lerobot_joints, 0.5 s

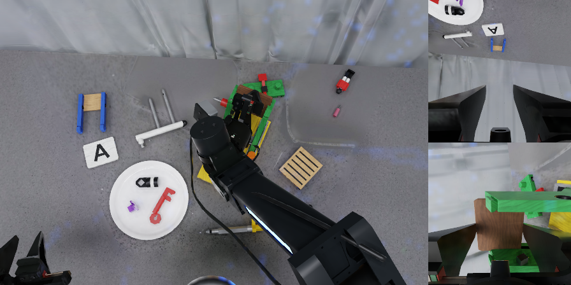R joints 32 130 78 17 52 -61, 523 -88 142, 83 -40 -38, -34 16 -93, 64. L joints 9 34 34 -35 2 0, 243 285 272, 78 10 -61, -14 99 -2, 36. Camera 235 0 768, 31 -1 -95, -2 -100 0
{"right_j1.pos": 31.8, "right_j2.pos": 130.1, "right_j3.pos": 78.4, "right_j4.pos": 17.5, "right_j5.pos": 52.1, "right_j6.pos": -60.6, "right_grip.pos": 76, "left_j1.pos": 9.4, "left_j2.pos": 34.1, "left_j3.pos": 33.7, "left_j4.pos": -35.4, "left_j5.pos": 2.1, "left_j6.pos": -0.1, "left_grip.pos": 43}

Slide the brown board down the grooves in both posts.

{"right_j1.pos": 31.8, "right_j2.pos": 130.2, "right_j3.pos": 78.4, "right_j4.pos": 17.5, "right_j5.pos": 52.1, "right_j6.pos": -60.5, "right_grip.pos": 98, "left_j1.pos": 9.4, "left_j2.pos": 34.1, "left_j3.pos": 33.7, "left_j4.pos": -35.4, "left_j5.pos": 2.1, "left_j6.pos": -0.1, "left_grip.pos": 44}
